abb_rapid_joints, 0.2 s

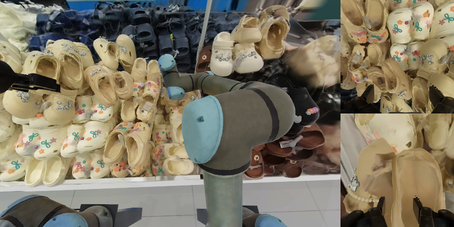R joints 106 -51 87 -140 -106 24, 702 -46 983, 31 -19 -93, 19 97 -13, 48. L joints 73 -127 111 -103 -81 -15, 372 371 1363, 49 1 -87, -1 100 1, 88. Camera 86 -4 1688, 53 0 -85, 1 -100 0
T_ROB_R: MoveAbsJ [105.8,-51.3,86.5,-140.5,-105.9,24.0], vmax, fine, tool0;
T_ROB_R: g_MoveTo 48.2;
T_ROB_L: MoveAbsJ [72.7,-126.8,111.0,-102.6,-81.5,-15.0], vmax, fine, tool0;
T_ROB_L: g_MoveTo 87.6;

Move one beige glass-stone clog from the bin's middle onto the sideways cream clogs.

T_ROB_R: MoveAbsJ [106.9,-57.4,86.1,-133.8,-106.1,24.7], vmax, fine, tool0;
T_ROB_R: g_MoveTo 48.0;
